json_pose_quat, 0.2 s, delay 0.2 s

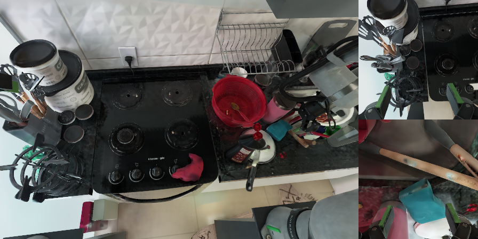R 413 -610 46, -5 33 -94, -99 -13 1, 85. L 352 333 469, 49 0 -87, -3 -100 -1, 91. Camera 75 -15 790, 47 -9 -88, -10 -99 5
{"right": {"position": [0.413, -0.610, 0.046], "rotation": [0.110, -0.739, 0.652, 0.129], "gripper": 0.085}, "left": {"position": [0.352, 0.333, 0.469], "rotation": [0.003, -0.968, 0.018, -0.251], "gripper": 0.091}}

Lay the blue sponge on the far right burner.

{"right": {"position": [0.414, -0.607, 0.015], "rotation": [0.114, -0.745, 0.643, 0.132], "gripper": 0.086}}
